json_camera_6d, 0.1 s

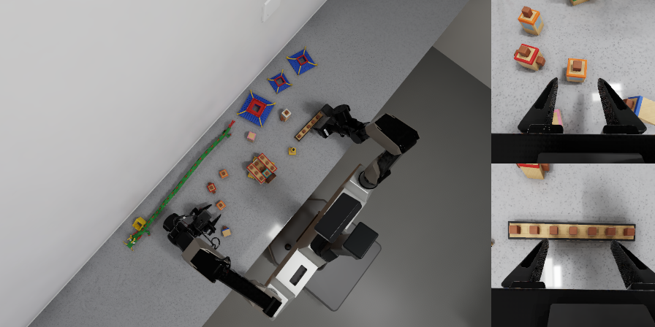R 339 -189 1295, -43 -29 86, 70 -70 11, 89. L -135 206 1233, 58 -47 66, 70 70 -12, 56. Camera 1303, 0 -17 -99
{"right": {"position": [0.339, -0.189, 1.295], "rotation": [-0.569, -0.649, -0.505, 0.702, -0.703, 0.112], "gripper": 0.089}, "left": {"position": [-0.135, 0.206, 1.233], "rotation": [0.405, -0.537, -0.740, 0.705, 0.699, -0.121], "gripper": 0.056}}

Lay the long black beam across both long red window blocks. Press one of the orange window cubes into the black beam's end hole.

{"right": {"position": [0.329, -0.191, 1.287], "rotation": [-0.563, -0.627, -0.538, 0.685, -0.719, 0.121], "gripper": 0.090}, "left": {"position": [-0.134, 0.206, 1.233], "rotation": [0.405, -0.537, -0.740, 0.706, 0.698, -0.121], "gripper": 0.056}}
